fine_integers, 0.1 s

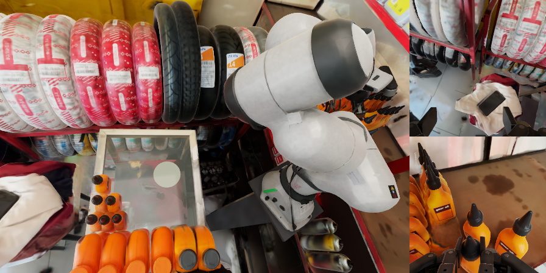R 94 -849 401, -53 -49 -69, -71 70 6, 26. L 347 548 569, 46 -2 -89, 1 -100 3, 89. Camera 57 6 876, 33 -40 -86, -46 -86 23
9388,-84889,40127,9382,-21638,3261,2552,34723,54846,56906,30299,230,7389,8949

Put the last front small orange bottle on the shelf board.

9407,-84907,40289,9489,-21574,3250,3,34724,54846,56907,30299,229,7390,8959
